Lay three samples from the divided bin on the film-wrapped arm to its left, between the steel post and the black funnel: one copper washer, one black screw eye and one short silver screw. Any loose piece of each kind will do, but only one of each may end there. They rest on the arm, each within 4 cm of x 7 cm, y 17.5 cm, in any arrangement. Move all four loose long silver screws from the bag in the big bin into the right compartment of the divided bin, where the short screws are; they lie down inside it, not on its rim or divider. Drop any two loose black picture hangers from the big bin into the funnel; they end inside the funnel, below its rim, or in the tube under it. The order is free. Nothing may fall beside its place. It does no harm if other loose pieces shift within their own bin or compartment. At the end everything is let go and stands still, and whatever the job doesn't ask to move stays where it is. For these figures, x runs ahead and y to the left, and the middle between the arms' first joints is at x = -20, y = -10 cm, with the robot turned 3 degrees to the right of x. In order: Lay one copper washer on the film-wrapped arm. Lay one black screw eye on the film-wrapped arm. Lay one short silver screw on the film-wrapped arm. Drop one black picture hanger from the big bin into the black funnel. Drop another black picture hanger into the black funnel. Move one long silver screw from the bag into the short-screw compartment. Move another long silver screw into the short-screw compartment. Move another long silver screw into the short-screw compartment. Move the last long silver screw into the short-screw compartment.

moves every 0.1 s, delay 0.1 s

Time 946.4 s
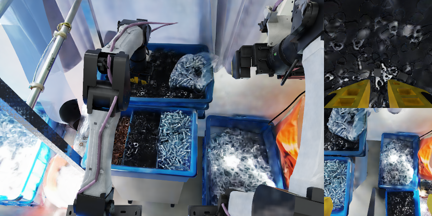C557 R555600341502587548600498500094 L478673392497600504599503484019

L498505493494502498500
L498503492495502498500
L499502493496501498500
L500503494496501498500
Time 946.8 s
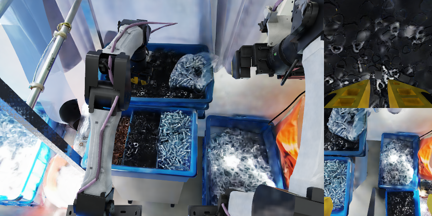C557 R555600341502587548600498500094 L477674392497600502599503483019

L500503494496501498500
L500503495497501498500
L500502496
L500501498
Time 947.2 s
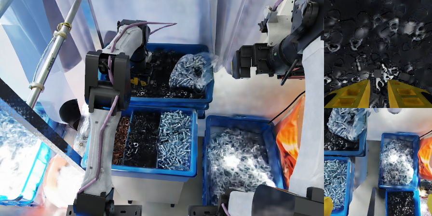C557 R555600341502587548600498500094 L477674391499600500598501483019

L500501498
hold
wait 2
L498507498
L497512498
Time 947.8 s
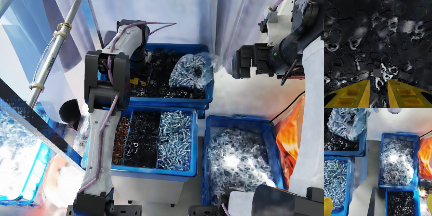C557 R555600341502587548600498500094 L477676390499600498598501482019

L497514499
L498509504
L500506506503500499500
L501504507503500499500
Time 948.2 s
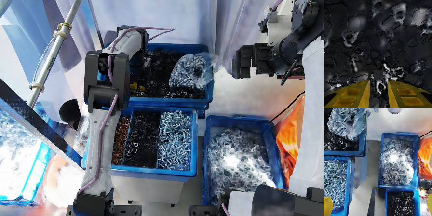C557 R555600341502587548600498500094 L476679389499600497598500482019

L501505506
L500506504
L500508503
L500509501
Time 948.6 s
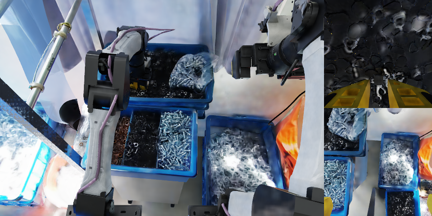C557 R555600341502587548600498500094 L476680389500600498598500482019

L500509500
L500507501
L500504503
L500503503
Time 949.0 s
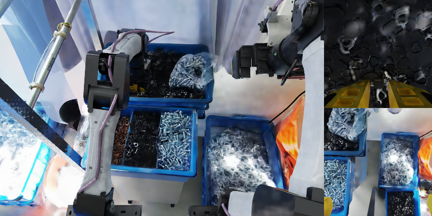C557 R555600341502587548600498500094 L476682389499600497598500482019

L500503502
L500503502
L500503502
L500503502
L500502502
L500503502
L500503502
L500502502
L500502502
L500502502
L500502502502500500495
L500502502501500500495
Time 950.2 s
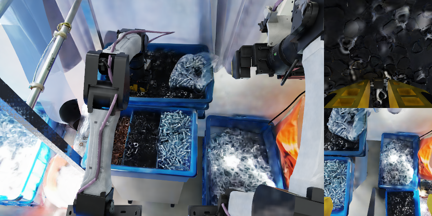C557 R555600341502587548600498500094 L476682389499600498598500482017

L501503502501500500492
L502502502501500500494
L502502502501500500495
L502502501500500500495
